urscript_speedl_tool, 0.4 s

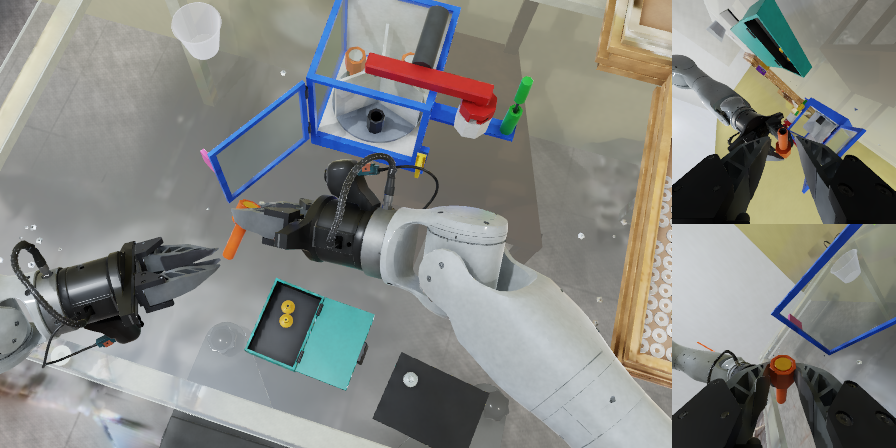R -100 695 258, -89 32 33, 44 78 45, 26. L -151 726 218, 95 3 30, -26 62 74, 29. Camera 834, 0 94 34, 100 0 0

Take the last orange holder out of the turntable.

speedl(in_tool([-0.009, -0.013, 0.018, 0.01, -0.01, -0.03]), a=5) # right
rq_move(255) # right
speedl(in_tool([0.000, 0.000, 0.000, 0.00, 0.00, 0.00]), a=5) # left
rq_move(157) # left
